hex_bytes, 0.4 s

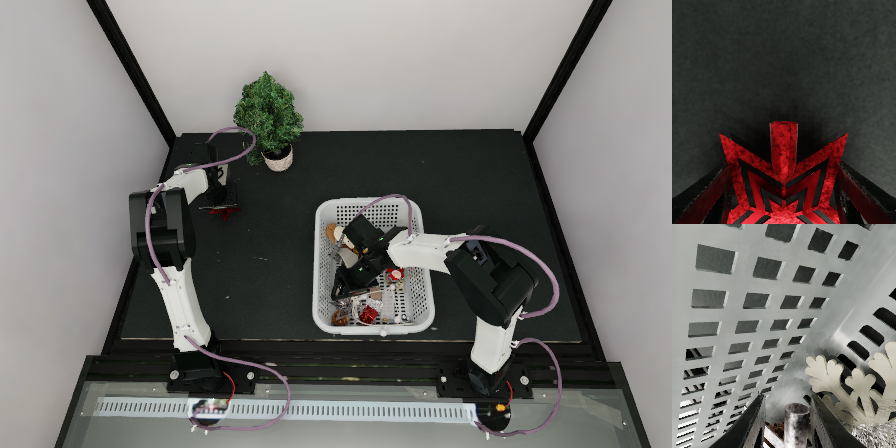R -28 907 370, -59 78 -22, 68 62 39, 24. L -357 924 671, -3 94 35, 100 -1 9, 52. Camera 941, -3 84 54, 100 4 0

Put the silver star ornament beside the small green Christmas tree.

8067FE8048047F4806D3E80080080080080080038E
